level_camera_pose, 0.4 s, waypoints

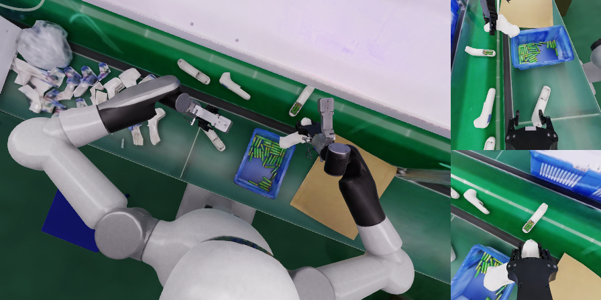R 309 879 128, -5 84 54, 100 0 8, 44. L -46 888 140, 42 90 -12, -44 8 -89, 54. Camera 1005, 0 100 3, 100 0 0
R577720282495584554600500508044 L488722285542590488456508411054

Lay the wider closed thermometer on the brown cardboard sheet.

R609725259499584554600500503000 L475728286516597479421500439053
